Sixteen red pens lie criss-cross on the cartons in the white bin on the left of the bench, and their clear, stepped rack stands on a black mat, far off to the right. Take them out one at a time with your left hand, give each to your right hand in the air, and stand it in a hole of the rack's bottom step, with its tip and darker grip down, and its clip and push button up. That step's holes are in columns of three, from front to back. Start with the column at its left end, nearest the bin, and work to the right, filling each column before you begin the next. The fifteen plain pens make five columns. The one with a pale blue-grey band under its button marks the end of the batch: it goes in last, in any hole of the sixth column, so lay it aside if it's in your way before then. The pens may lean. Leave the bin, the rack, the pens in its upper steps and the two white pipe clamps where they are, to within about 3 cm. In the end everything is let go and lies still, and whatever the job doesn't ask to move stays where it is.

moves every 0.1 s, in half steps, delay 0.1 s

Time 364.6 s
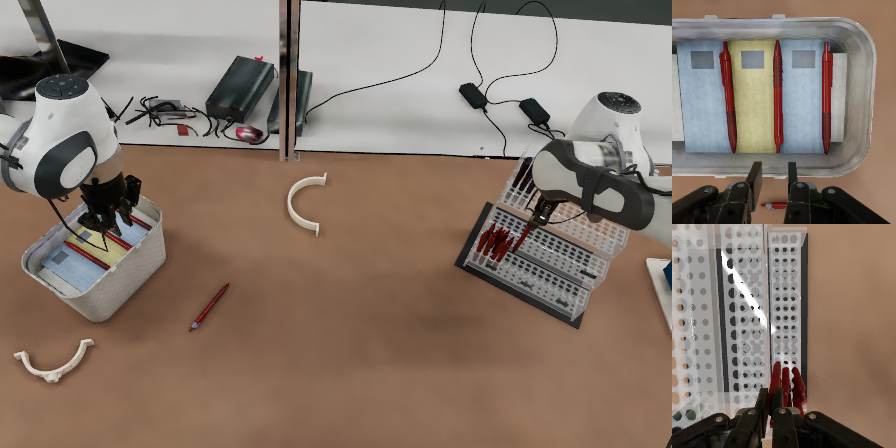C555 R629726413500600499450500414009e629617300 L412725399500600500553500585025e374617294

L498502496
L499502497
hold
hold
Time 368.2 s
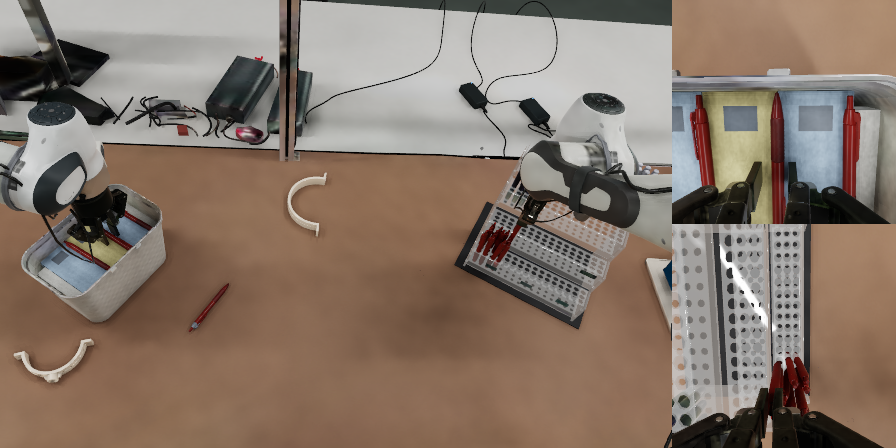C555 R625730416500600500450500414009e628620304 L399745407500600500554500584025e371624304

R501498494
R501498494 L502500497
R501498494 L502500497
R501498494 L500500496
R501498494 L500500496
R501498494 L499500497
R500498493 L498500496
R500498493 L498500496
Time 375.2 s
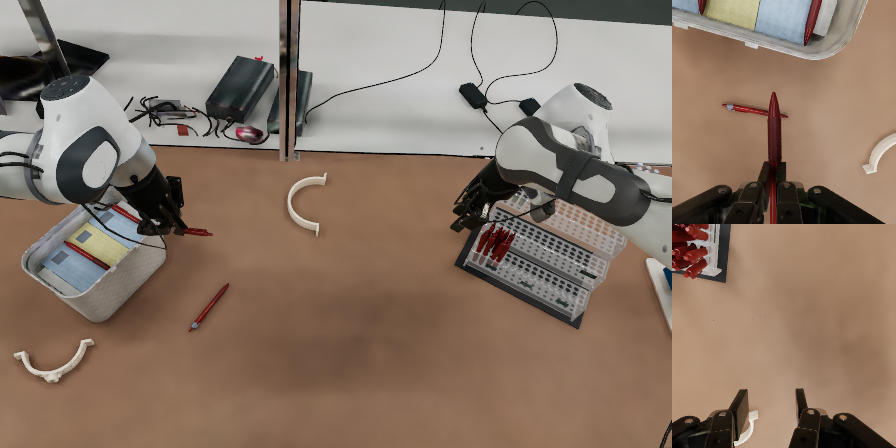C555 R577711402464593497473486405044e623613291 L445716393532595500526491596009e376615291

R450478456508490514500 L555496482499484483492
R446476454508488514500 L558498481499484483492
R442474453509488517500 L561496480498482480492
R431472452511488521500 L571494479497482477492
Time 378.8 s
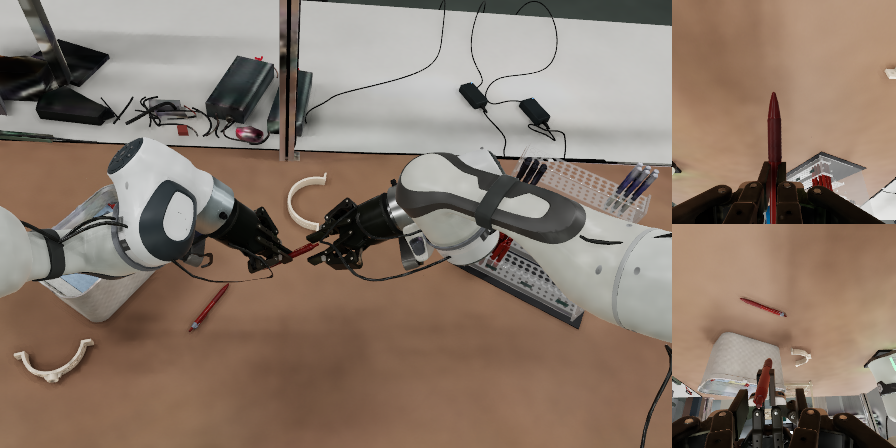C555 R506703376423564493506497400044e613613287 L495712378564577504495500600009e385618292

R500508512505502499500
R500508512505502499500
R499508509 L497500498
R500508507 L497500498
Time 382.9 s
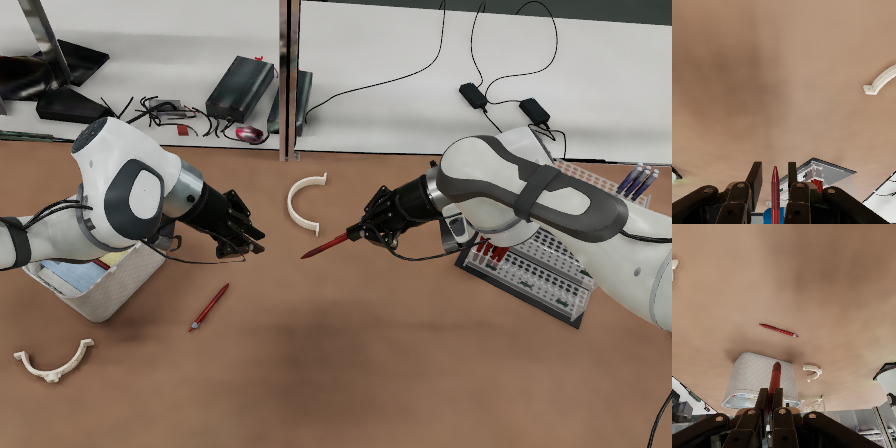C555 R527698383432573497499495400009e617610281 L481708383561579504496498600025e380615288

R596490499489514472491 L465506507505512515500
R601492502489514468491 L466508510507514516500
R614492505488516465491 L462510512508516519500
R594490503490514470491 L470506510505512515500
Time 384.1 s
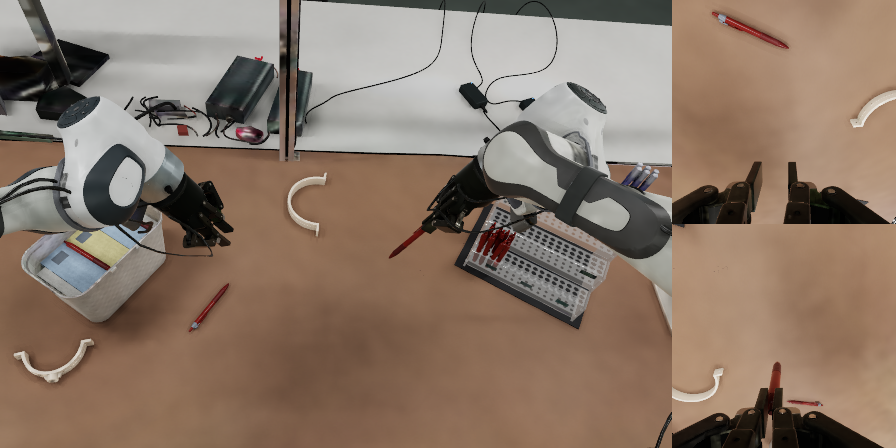C555 R563697389462593498476488404009e621608277 L465712389547588503509492599025e379615289

R596482511494520471491 L476512525503514514500
R602484512496520467491 L475516527504514516500
R613482514496522465491 L470520531504516516500
R596482511497520470491 L478518529502514515500
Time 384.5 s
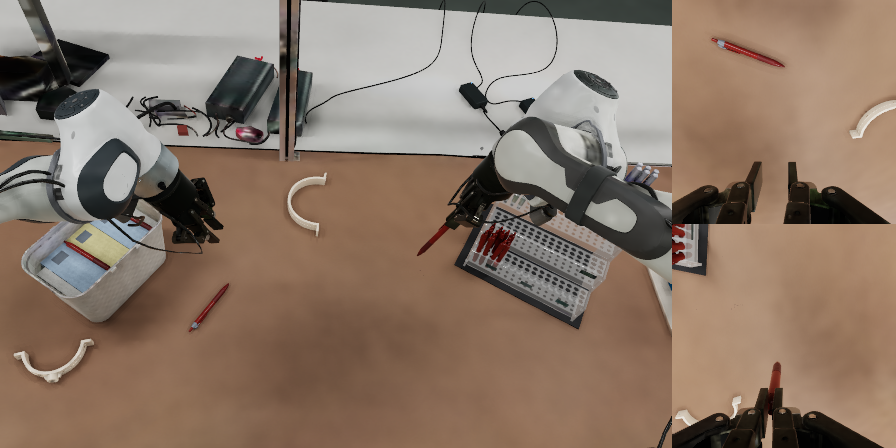C555 R573696391472596498469489406009e622608277 L460712390543590503513491599025e378615289

R598480512497520470491 L478518529502514515500
R605482512496522467491 L476520532504514516500
R616480513498524464491 L470520534503516518500
R597482514500520469491 L479518532502514515500
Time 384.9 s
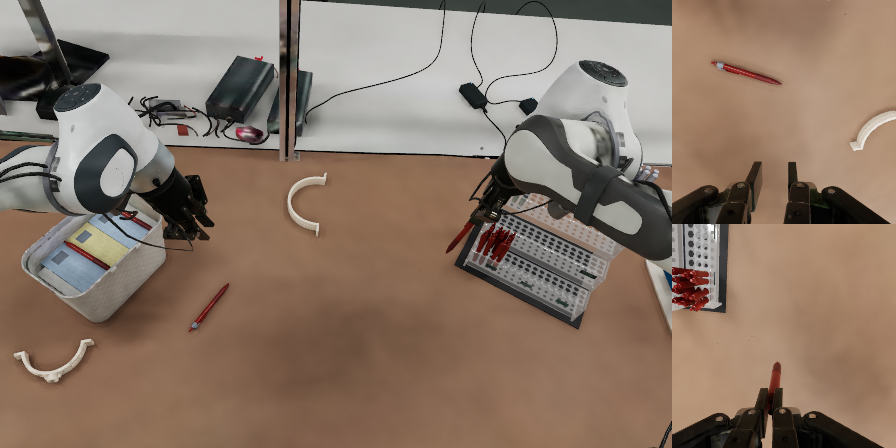C555 R587695393485599499459493409009e623608277 L454714393537593503518490598025e378615290

R598482515499518474491 L477518531502514515500
R605482516498516476491 L476520532502516515500
R617482519498516476491 L470522534503516518500
R599484518499514478491 L477518531502514515500
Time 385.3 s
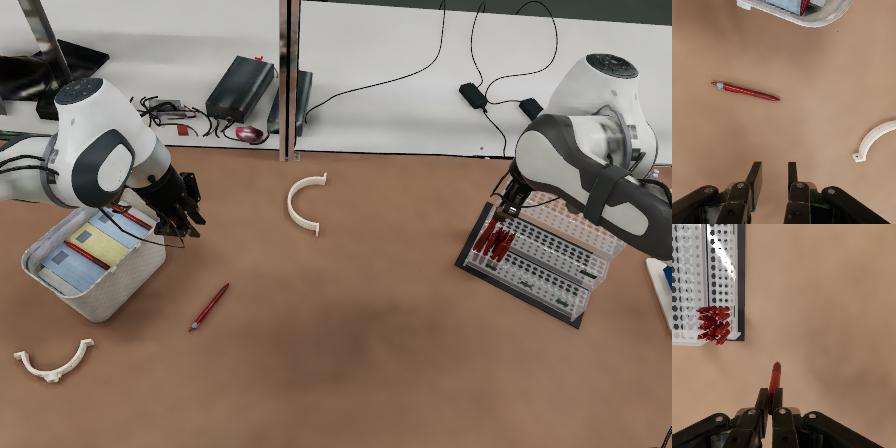C555 R599694395494600499454497411009e624608277 L450715395532595502523490597025e378616292

R599484518500512484491 L476518532502514515500
R601486519500508488491 L473518533501516517500
R613484521499506490491 L468520537503516518500
R599486518499504490491 L475518534502514515500
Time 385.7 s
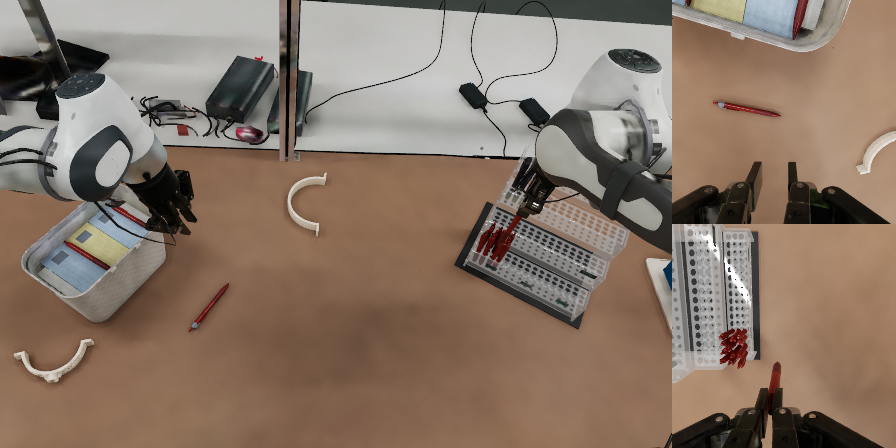C555 R610693397497600500451498413009e625608277 L445717397527596501528491595025e378617293

R601490519499502490491 L475520534502514515500
R602494521497502489491 L472520535501516517500
R611498525497500489491 L467522536502516520500
R596500523496500491491 L475518534501514517500
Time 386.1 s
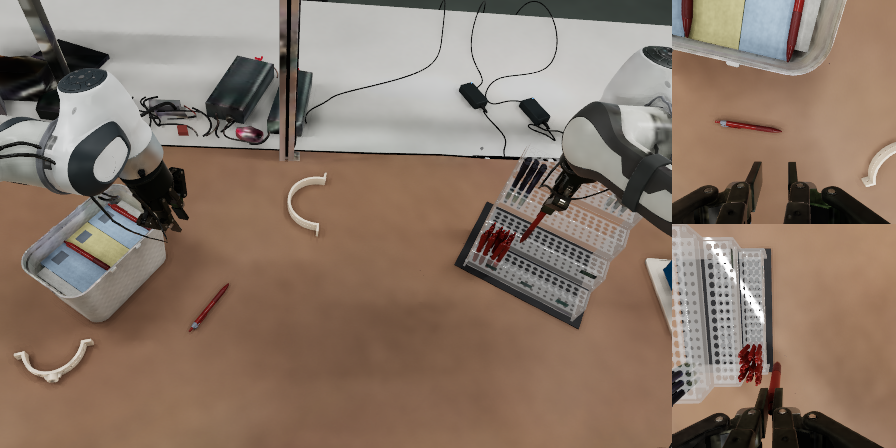C555 R622692398497600501450499413009e627608278 L440718400521598501533492594025e378618295

R579528524496500491491 L474520536501514517500
R560556524496502491491 L471520536502516520500
R549576527496502491491 L466522538502518520500
R536592529498500492491 L464522541501518522500
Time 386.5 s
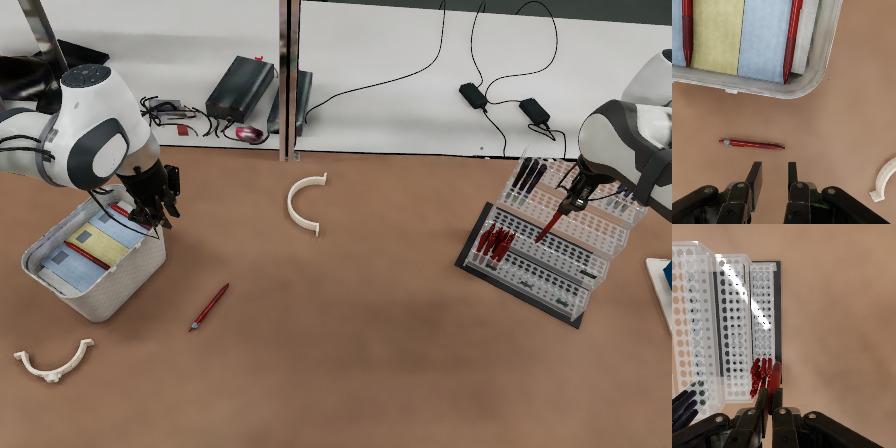C555 R629696400497600500450498414009e628609281 L436720402516599501538493592025e378619297

R526600523499500490491 L462522540501518522500
R520598517499500490491 L464522541501516522500
R517572510501500491491 L476518537501514517500
R514560508501500491491 L477518535501512514500
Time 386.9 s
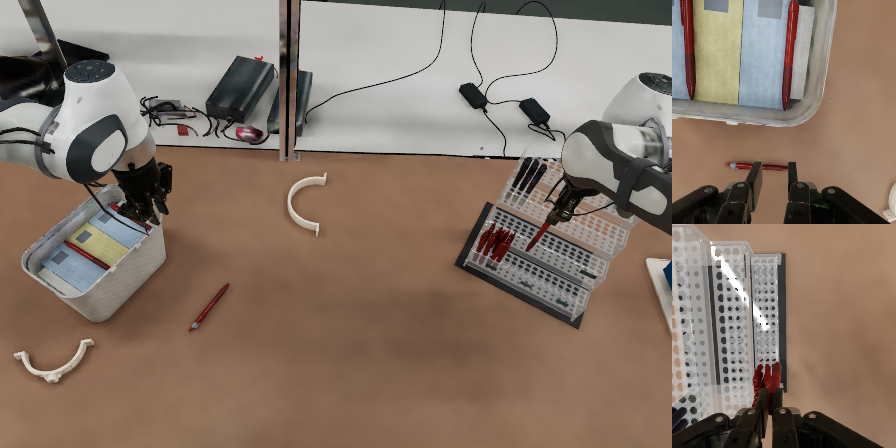C555 R629712404497600499450497414009e629611287 L429722405509600500544496590025e378621300

R512550507501500491491 L478518533501512514500
R510548506502500489491 L476518532501512514500
R510544506502500489491 L479516532501510514500
R513534505501502491491 L485514528502508513500
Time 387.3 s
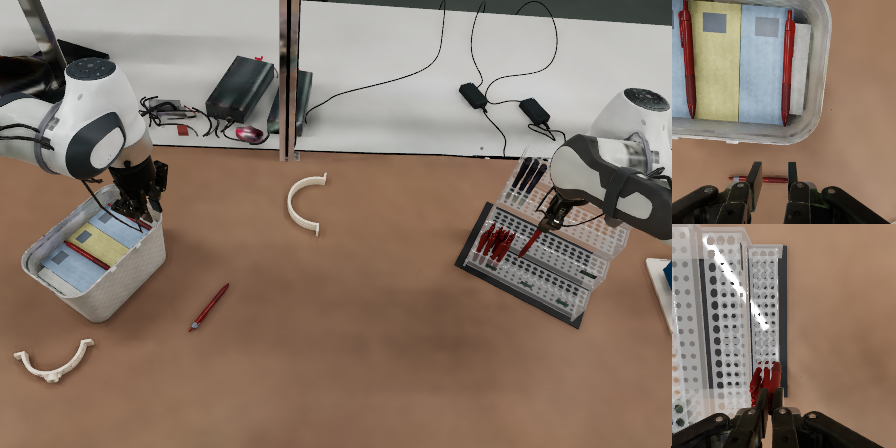C555 R628718404497600499450497413009e629612290 L425723407506600499546498589025e378622301

R514530504501502491491 L488514528503508511500
R516524505501502491491 L489514526501508510500
R516524505501502491491 L486512527501508510500
R513524505501502491491 L486512527501506510500
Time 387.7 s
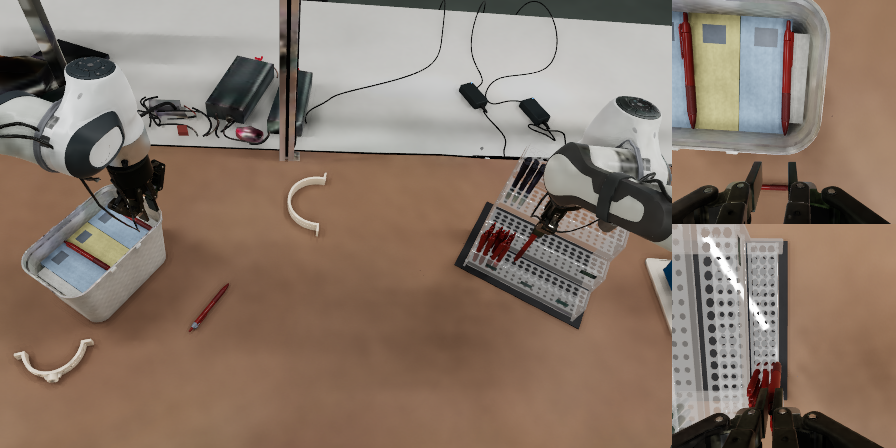C555 R628722404497600499451497413009e629613292 L423723408504600500548498588025e378623302

R513526505501502491491 L486514527501506510500
R513526505501502491491 L486514527502506508500
R514522504501502491491 L490514524502506508500
R516516505501502491491 L493512524502506508500
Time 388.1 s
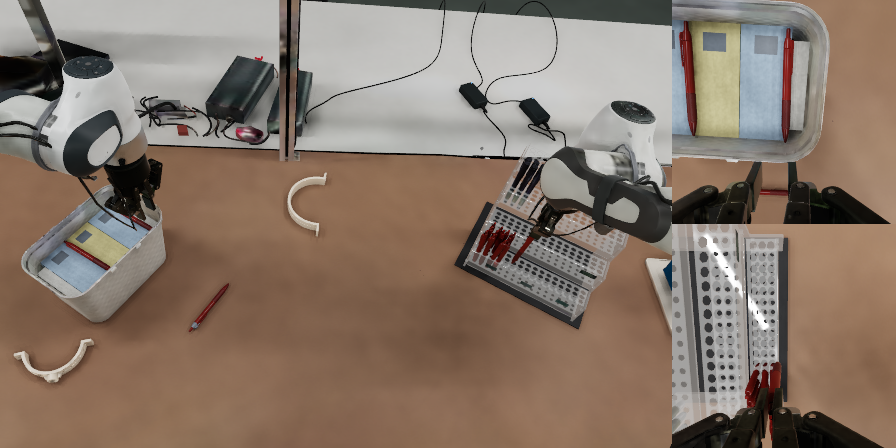C555 R627724405497600499451497413009e629613293 L422724409504600500548499588025e378623302

R516510505502504489491 L496510523502506508500
R517508503502504489491 L498510522502506508500
R517506503501504491491 L498510522500506507500
R517506503501504491491 L498510522500506507500
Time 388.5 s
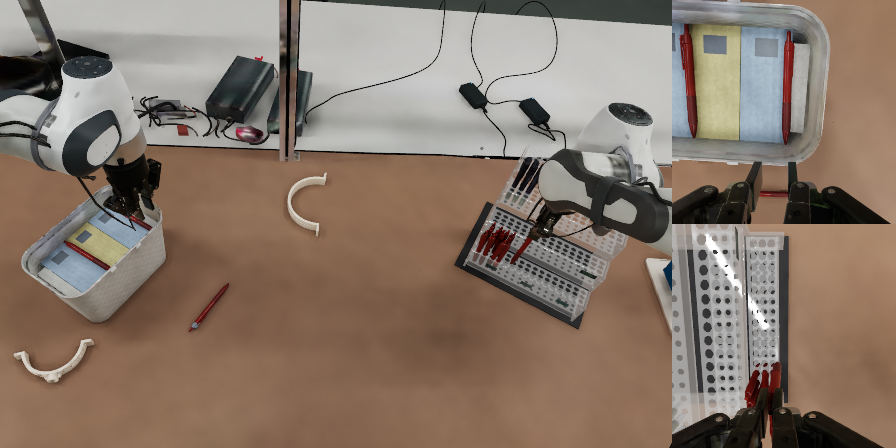C555 R627725405497600499451498413009e629614293 L421724409503600500548499588025e378623303

R515506502500502493491 L500510519501506505500
R511504502 L504508512
R504504500 L506504506
hold
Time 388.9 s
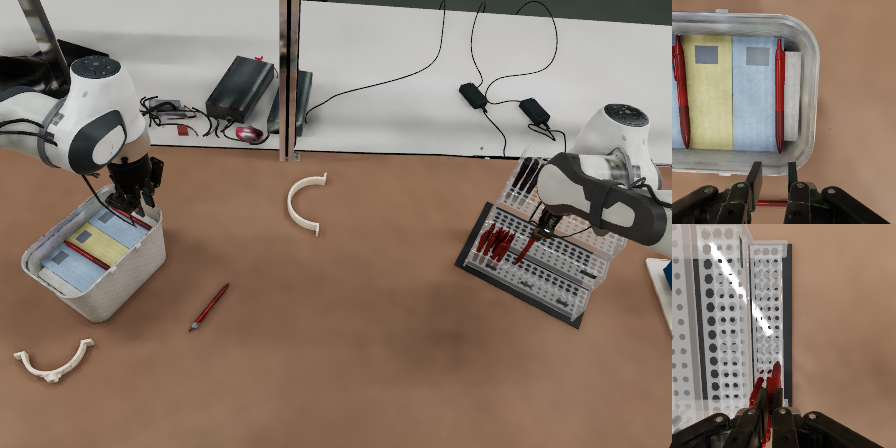C555 R629726405501600499450499414009e629614293 L421726412500600500550500586025e379625305

L499496497
L498494496
L496496495
L496496495
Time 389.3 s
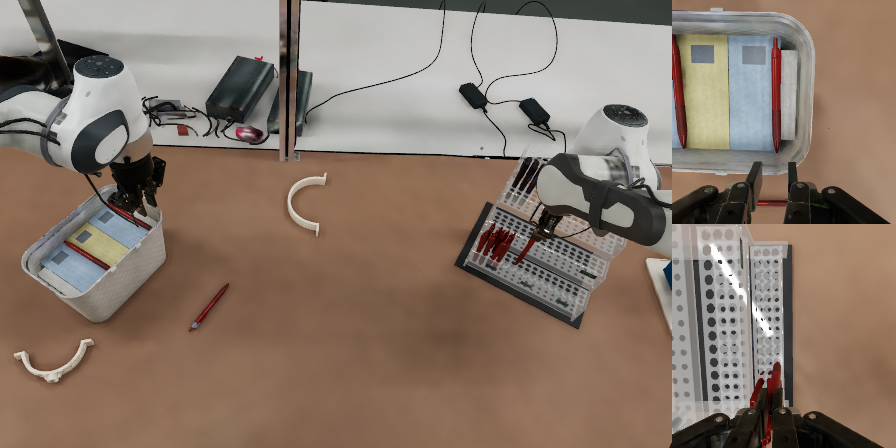C555 R629726405501600499450500414009e629614294 L421726413500600500551500586025e379626305

L497498493
L499498495
L499498495
L499498495
L499498495
L497498493
L499498495
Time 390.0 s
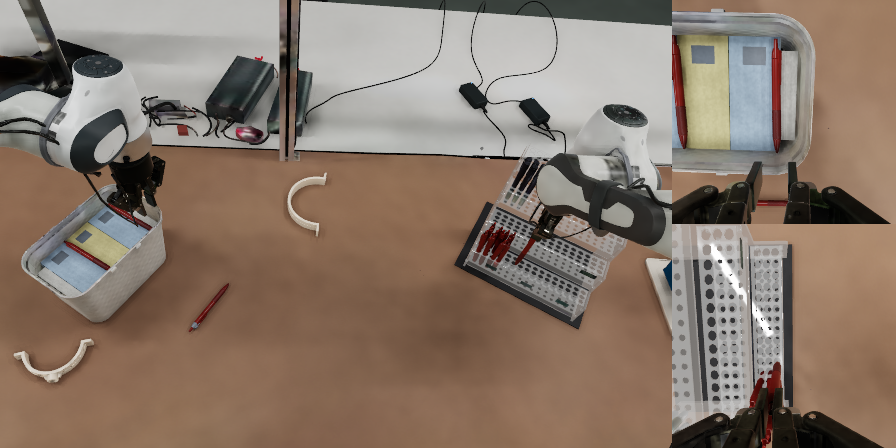C555 R629726405501600499450500414009e629614294 L421725413500600500551499586025e379626305

L499500495
L499500495
hold
hold
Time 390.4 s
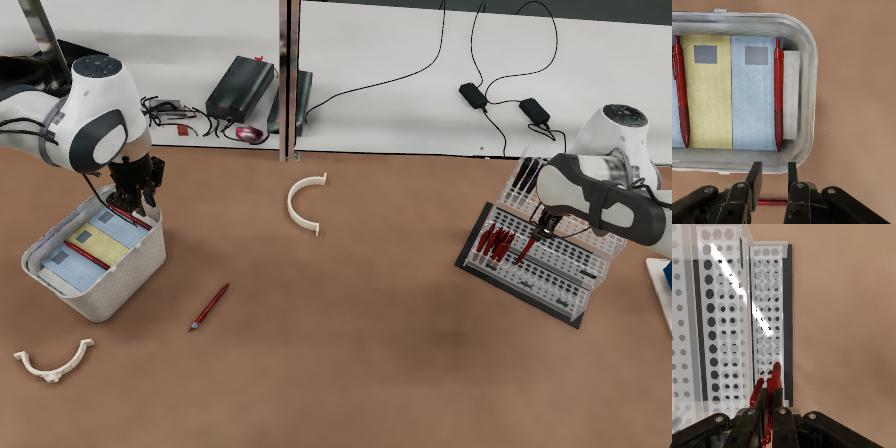C555 R629726405501600499450500414009e629614294 L421725412500600500551500586025e378625305

hold
hold
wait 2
R498500503 L476514516503498499500
R494504506 L453528528505498496500
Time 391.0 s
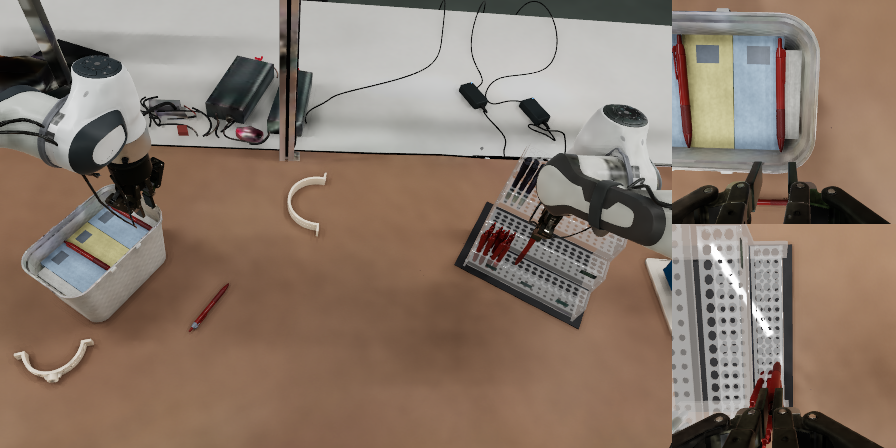C555 R629726405501600499450500414009e629614294 L421725411500600500551500586025e378625305

R494504506 L446530531507500497500
R490508508 L442546535508500495500
R489510510 L450554533509502493500
R491510511 L464552529509502493500
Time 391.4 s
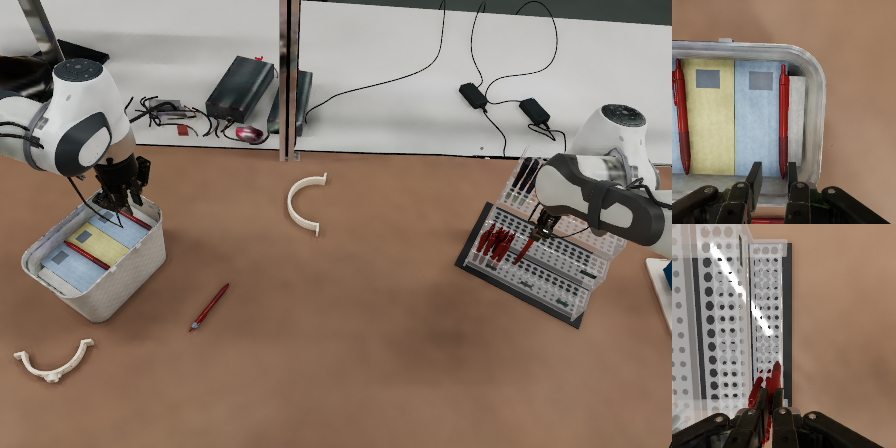C555 R628726405501600499450499413009e629614294 L411730415501600503550497587025e375625305

R492512514 L479556523506502494500
R492512514 L492554521
R493510515 L500552519
R493510515 L505548519
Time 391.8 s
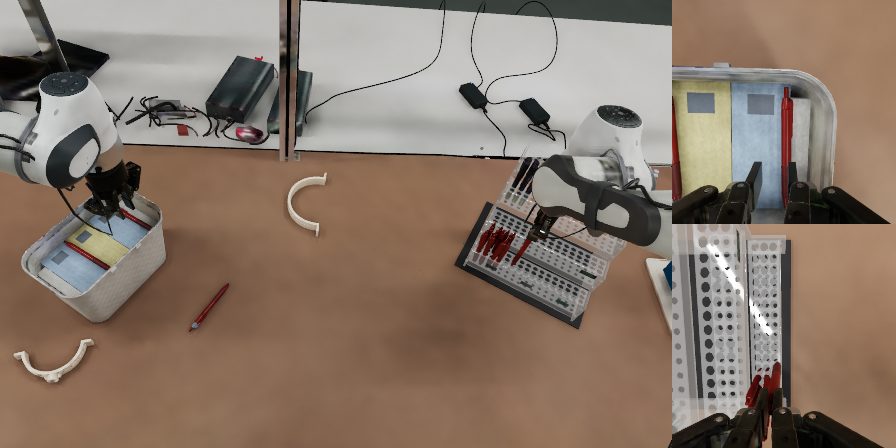C555 R627727405501600499450499413009e628614294 L407735417502600505550494586025e374626306

R493508515 L506542517
R493508515 L506536517
R493508515 L506532517
R493508515 L504530516
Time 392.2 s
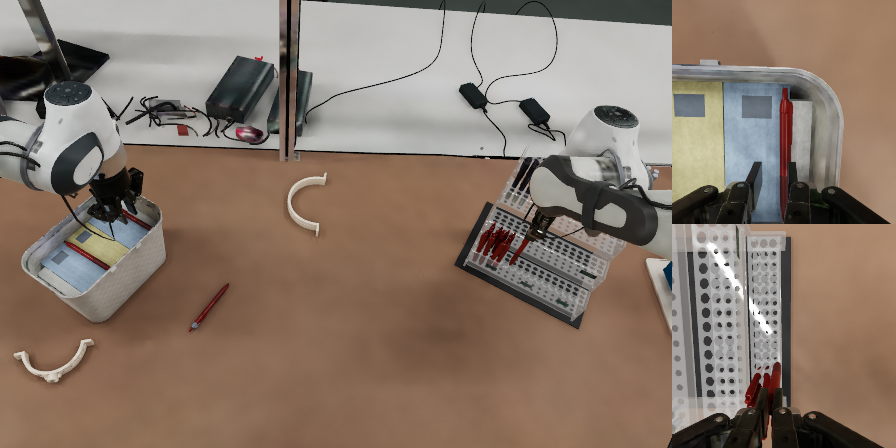C555 R626728406501600499450499413009e628615295 L408741417503600505550494586025e374628308

R493508515 L504530516
R495508513 L504530516
R496508514 L505526515
R497506512 L505520515
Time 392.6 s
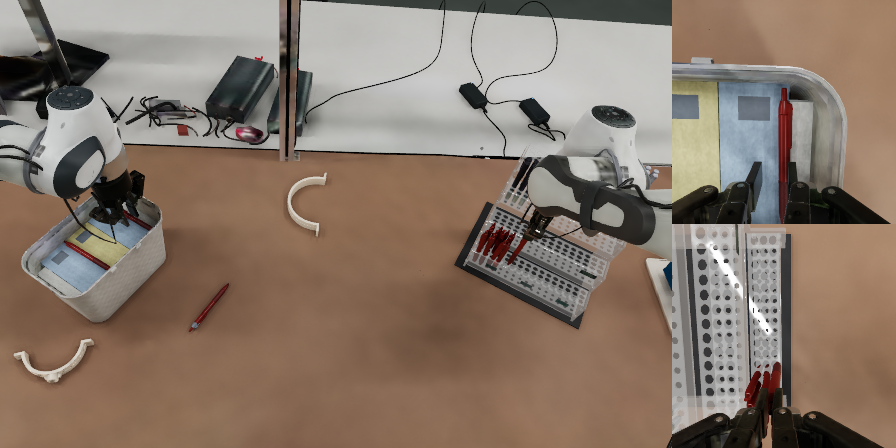C555 R626728406501600499450499413009e628615296 L408743417503600505550494586025e374629309

R498506511 L503516514
R498504511 L503512514
R498504511 L503512514
R498504511 L503512514
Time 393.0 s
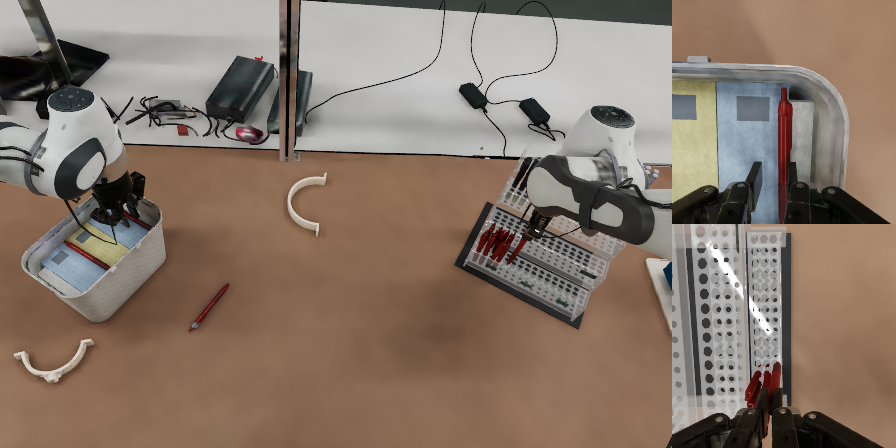C555 R626729407501600499450499413009e628615296 L408744418503600505550494586025e374629310

R500504507 L503512514
R500502504 L505510510
L507504509
L508500507
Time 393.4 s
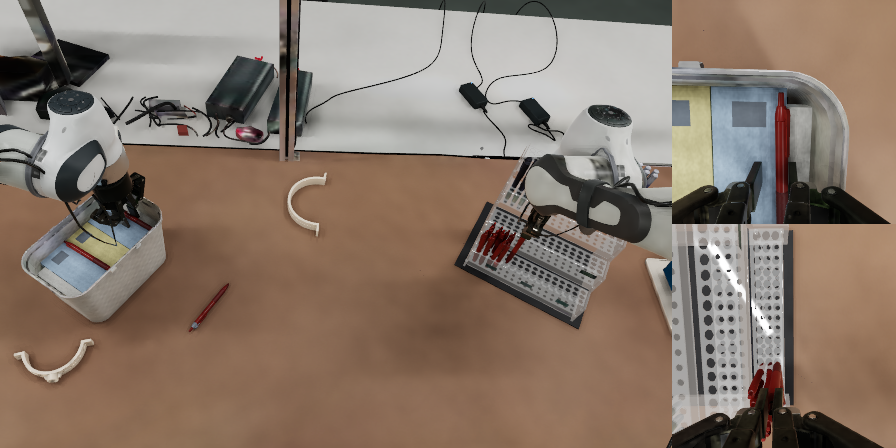C555 R625729408501600499450499414009e628616297 L407745418503600506551493586025e374630310

L506498506
L505498503
L503498502
hold
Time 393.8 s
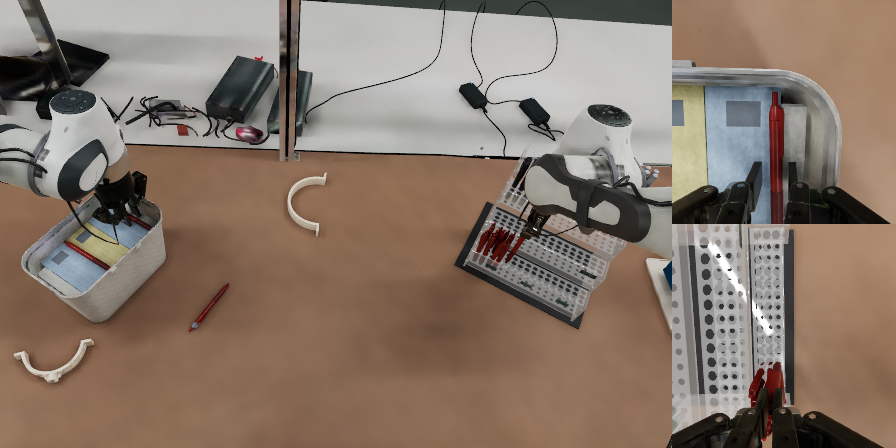C555 R625729408501600499450499414009e628616297 L408745419503600506551493586025e375630311

hold
hold
L500498496
L500498496
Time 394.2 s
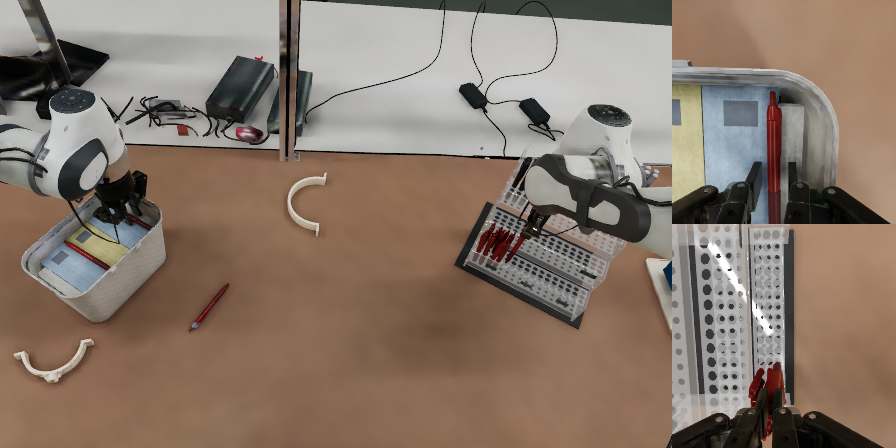C555 R625729408501600499450499414009e628616297 L408745420504600506550493586025e375631311

L499498495
L499498495
L498498496
L499498497
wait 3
R502508501 L500498500500500500475
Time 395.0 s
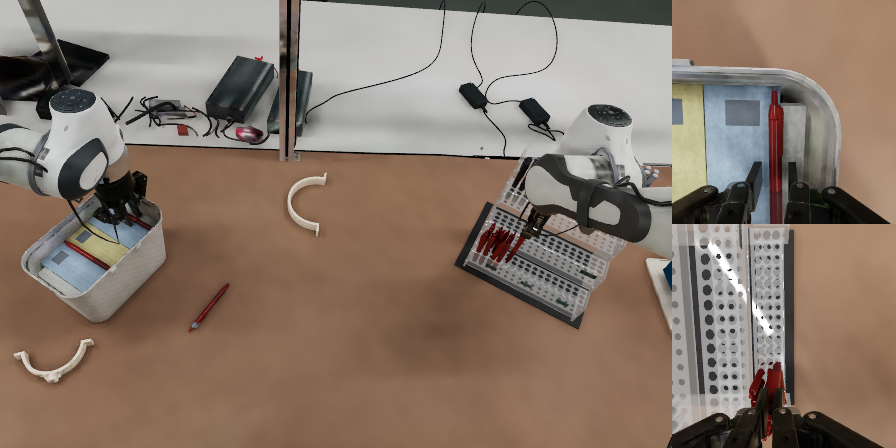C555 R625729408501600499450499414009e628616297 L408745419504600506550493586025e375631311

R501518505503500499491 L500498500500500500475
R501528505 L501498498500500500476
R500538504 L499500497500500500491
R499542502 L499500497500500500492
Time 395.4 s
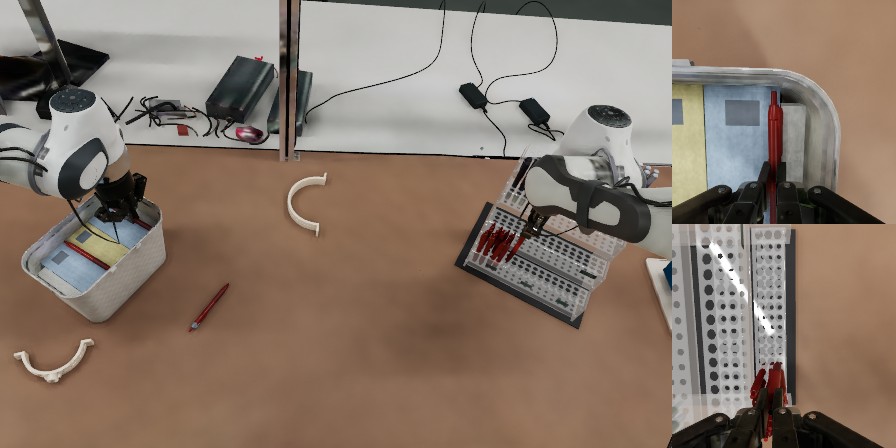C555 R626730408501600500450500414009e628616298 L408745419504600506550493586009e375631311

R500542500 L499500497500500500492
R500538500
R500534500
R501532498
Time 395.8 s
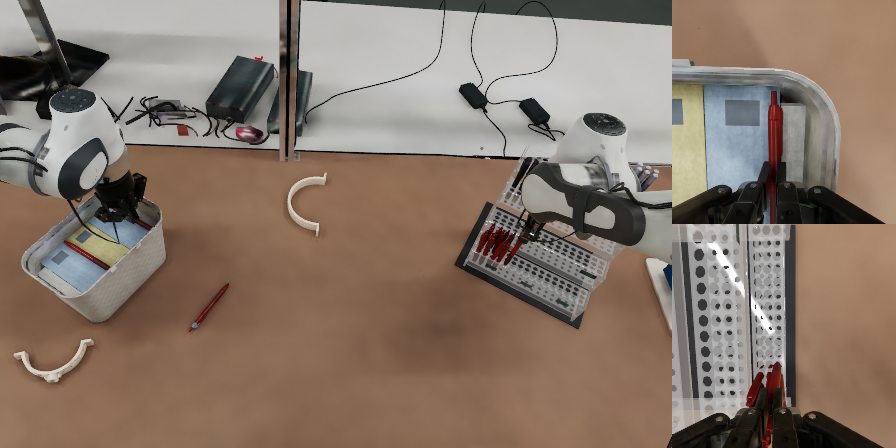C555 R625734408501600500450500413009e628617299 L408745419504600506550493586009e375631311

R501532498500500500491
R501528498
R500522500
R501518503
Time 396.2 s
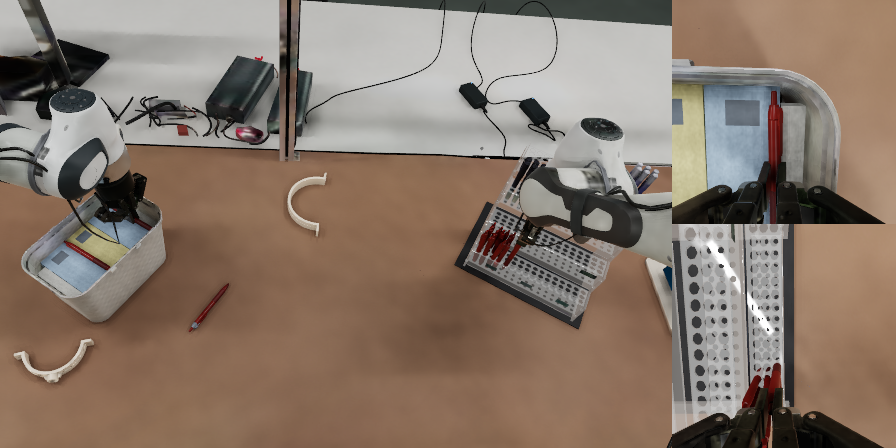C555 R625736407501600499450500413009e628617299 L408745419504600506550493586009e375631311

R501516503
R501514503
R502514501
R502510501
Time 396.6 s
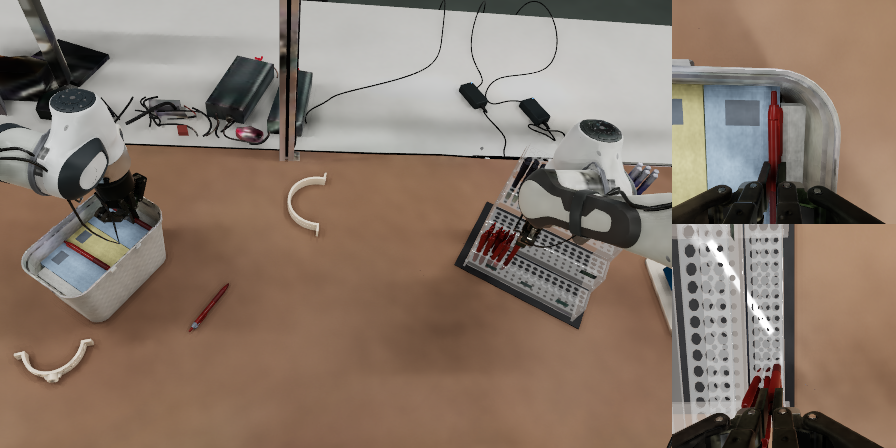C555 R625737407501600500450500413009e628617300 L408745419504600506550493586009e375631311

R502506501
hold
hold
hold
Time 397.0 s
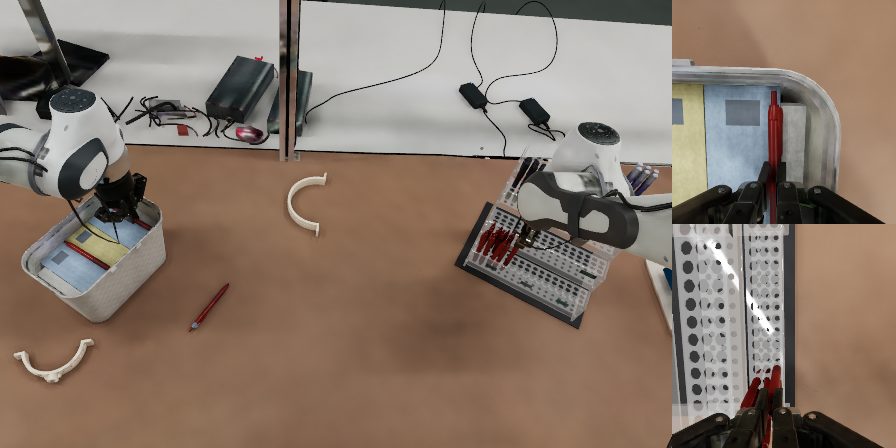C555 R625739408501600500450500413009e628618300 L408745419504600506550493586009e375630311

hold
hold
hold
hold
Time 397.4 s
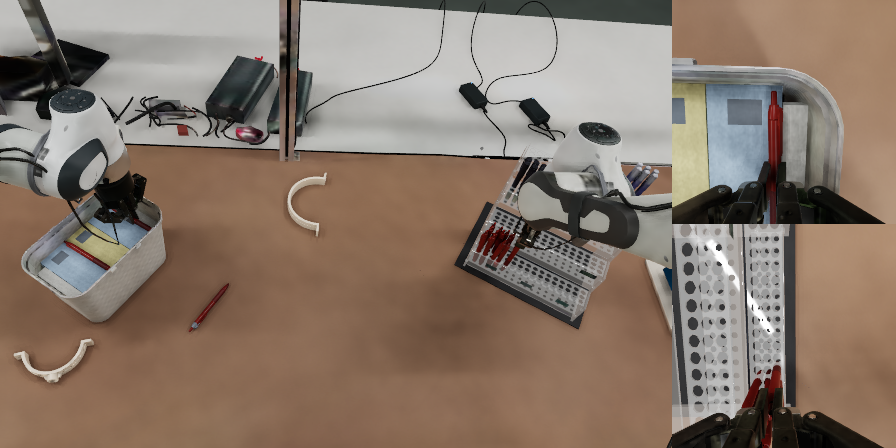C555 R626739408501600500450500413009e628618300 L408745419504600506551493586009e375630311

hold
hold
hold
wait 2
R500496500500500500535 L501470503
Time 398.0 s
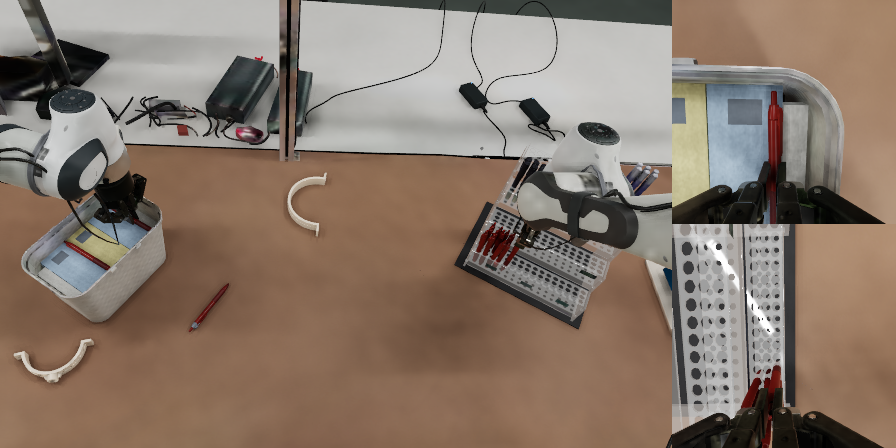C555 R626739408501600500450500413009e628618300 L408745419504600506551493586009e375630310

R500496500500500500535 L499440502
R500496500500500500535 L500426500
R500496500500500500523 L503410495
R500496500500500500510 L509404493498502499492
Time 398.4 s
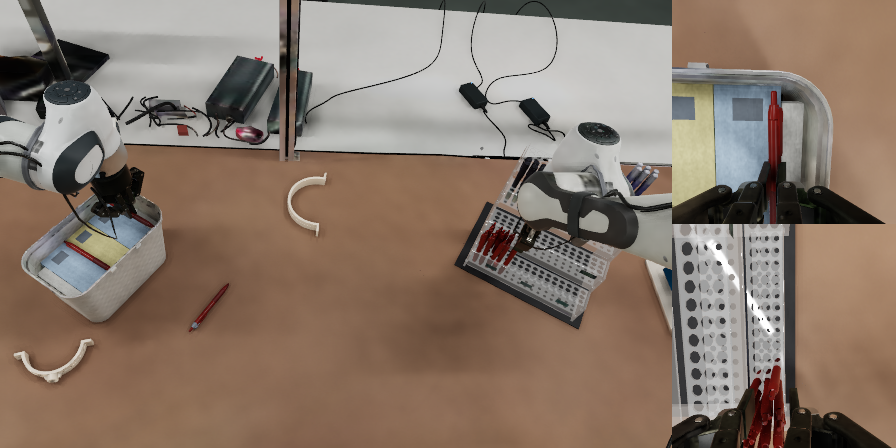C555 R626739408501600500450500413044e628618300 L408737419504600507550492586009e374627307

L516404493498504499492
R498476499 L536420487499520497492
R497454498 L555436479499534495492
R482436491 L564458475501544491492
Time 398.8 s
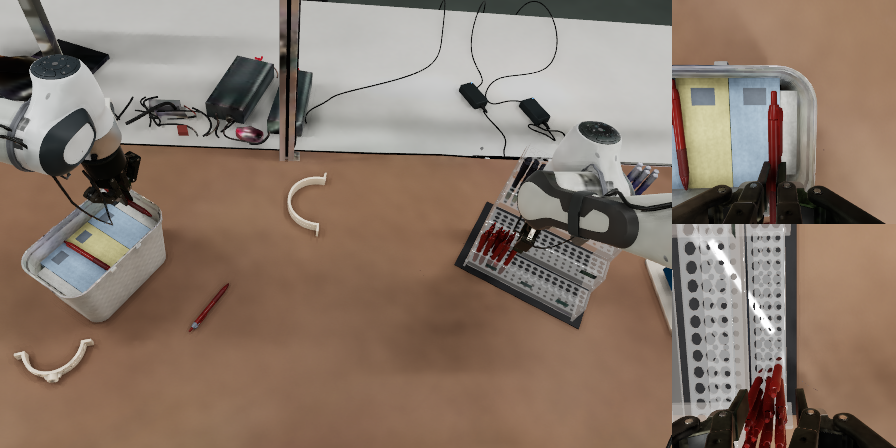C555 R626737408501600501450501413044e628617299 L412723416506600507557491582009e374623303

R465424484 L562474474501550491492
R444428476497498505500 L555486475503550490492
R429436471497496510500 L549492473503552490492
R417450467497492517500 L546492474504550489492
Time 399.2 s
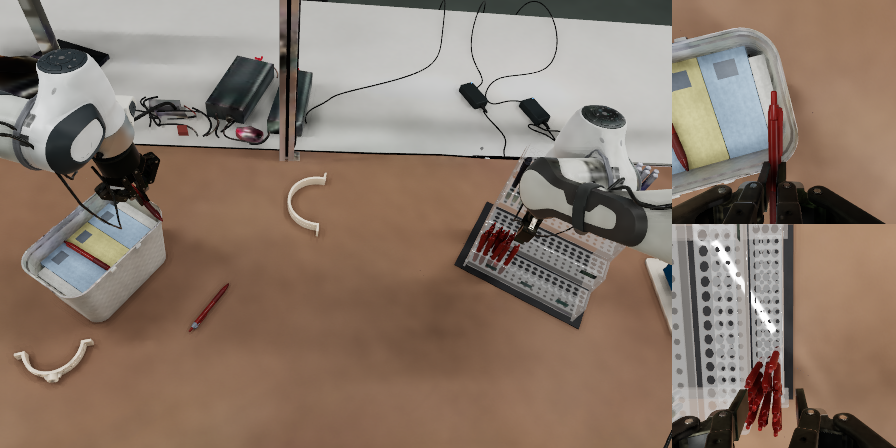C555 R620726407502600501451502413044e627615295 L422719412512599506576487564009e374621300

R410460467496490523500 L547490477506550490492
R408468463495486527500 L548490478509550489492
R406472462497482528500 L550492479512550488492
R407472460497480528500 L552492480513550489492
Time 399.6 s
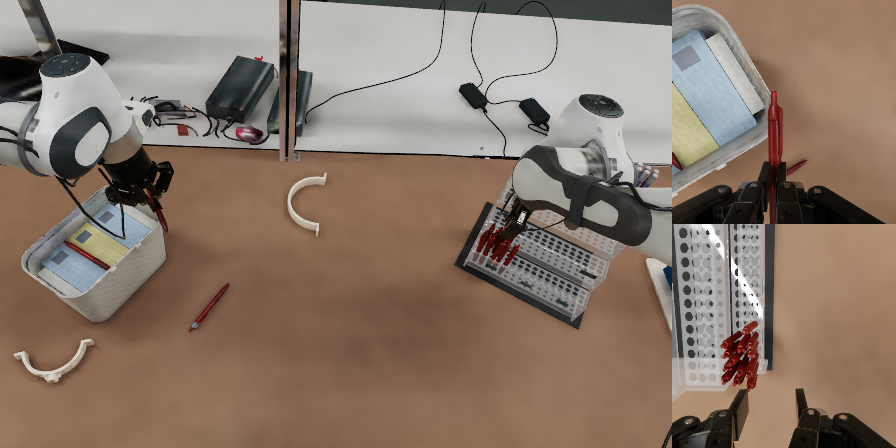C555 R609720405494600501454498411044e625613291 L429718408518598504588482544009e374620299

R406474458499480529500 L550494479513550489492
R406474455499482529500 L550494479514550488492
R406474455499482529500 L550494479514548488492
R406474455501482529500 L549494480516548489492
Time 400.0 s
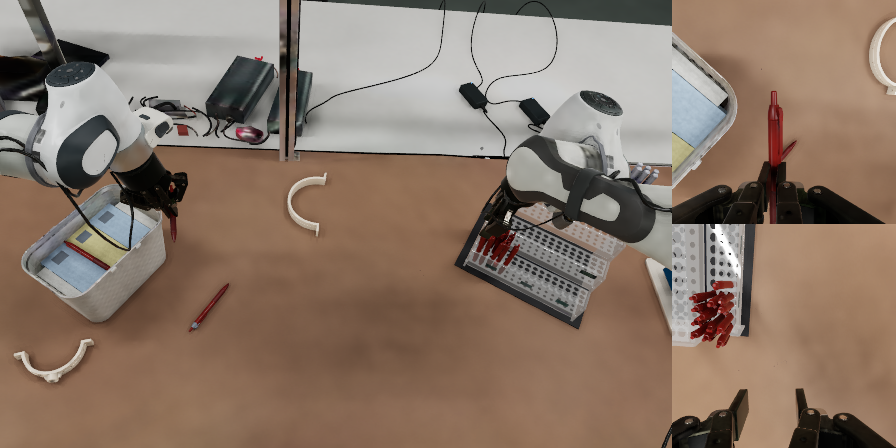C555 R594715401480598499463492408044e624612288 L439717404526596504595474514009e374619297

R406472455501482529500 L549492480516548489492
R407472456501482529500 L550492479519548488492
R407472456503482530500 L550490479519548488492
R409472457504482528500 L550490479519546488492
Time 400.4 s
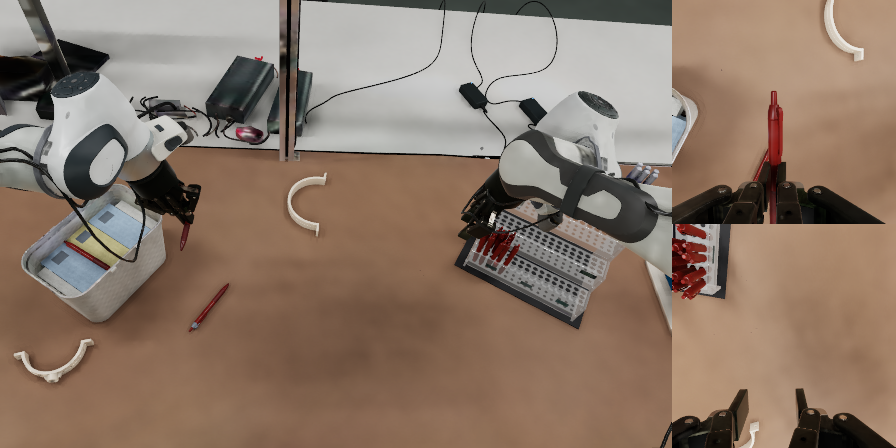C555 R582712398470595499470489405044e623611286 L446717400532595503594469490009e374618296

R409472457504482528500 L549490480519546488492
R410472460506482529500 L551490482522546487492
R410472460506484529500 L551490482522546487492
R412472461506484529500 L551490482523546488492
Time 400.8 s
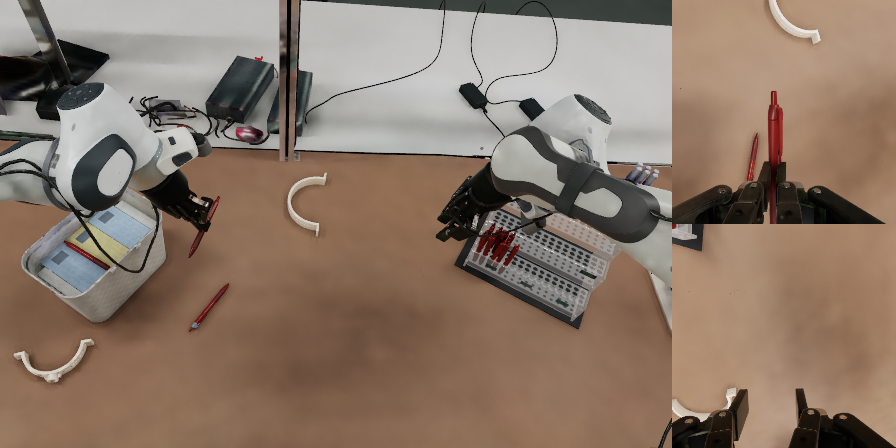C555 R567707393457590497480488403044e622610283 L456716396539592503585465460009e374617295

R411472463507484527500 L549490480523546488492
R411472463509486528500 L551488482524544487492
R411472465509486528500 L551488482524544487492
R413472466510486530500 L550488483526544488492
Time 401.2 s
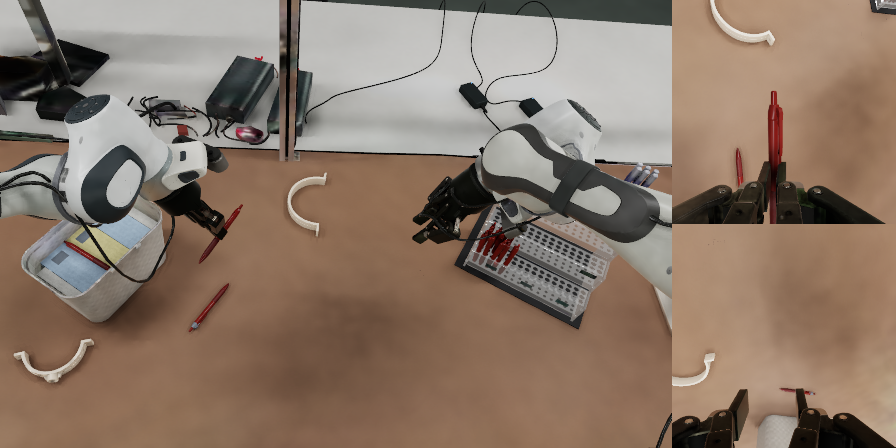C555 R553702389446584495489488401044e621609281 L464715391546589502569466437009e374617294

R414472469511488528500 L550486483527544486492
R413474471513488529500 L551486484529542487492
R413474471513490529500 L553488485529542487492
R413478471514490527500 L554488484529542487492
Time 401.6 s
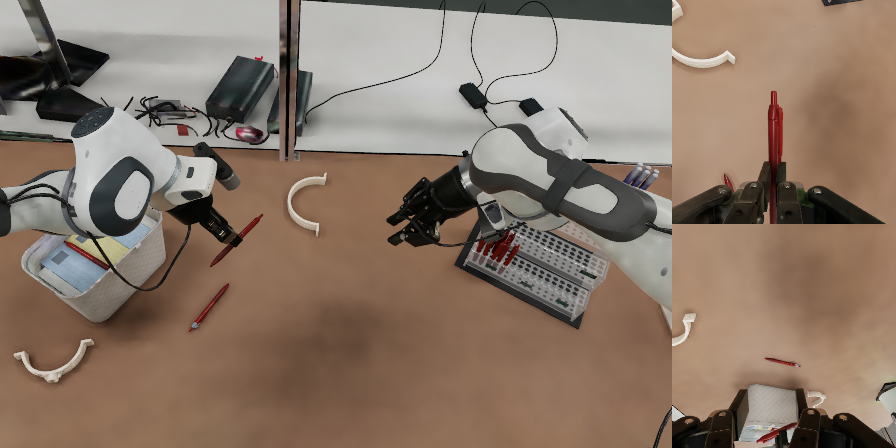C555 R539698385436577495498491400044e619609280 L472714387551586503550473418009e374617293

R413480474514490527500 L556488485528542484492
R413486474512492526500 L558488488528540484492
R413492478512494523500 L559490491531540484492
R413504482509496520500 L564490490531540484492
